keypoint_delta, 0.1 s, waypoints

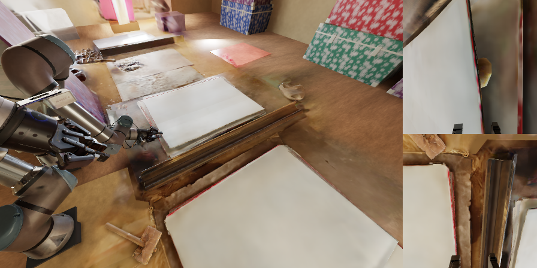R -260 322 211, 40 88 25, -51 -1 86, 30. L -297 812 685, 74 53 43, -45 85 -27, 30. Camera 845, 1 76 65, 100 -1 0

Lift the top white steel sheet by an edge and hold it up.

R500500500498500504502500496 L517504477499500500499500500
